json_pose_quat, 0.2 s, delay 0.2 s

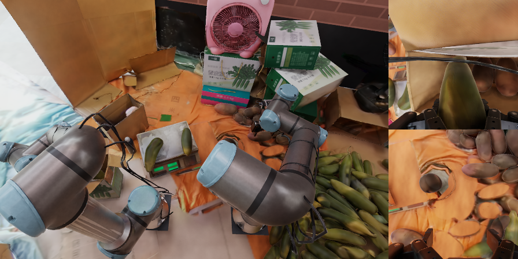R 360 -299 337, 0 0 -100, 9 -100 0, 83. L 180 579 274, 22 -46 -86, -14 86 -50, 61. Camera -195 43 1211, 54 0 -84, 4 -100 2
{"right": {"position": [0.360, -0.299, 0.337], "rotation": [0.002, -0.999, -0.044, -0.001], "gripper": 0.083}, "left": {"position": [0.180, 0.579, 0.274], "rotation": [0.088, -0.097, 0.959, -0.250], "gripper": 0.061}}

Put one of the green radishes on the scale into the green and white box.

{"left": {"position": [0.180, 0.579, 0.252], "gripper": 0.021}}
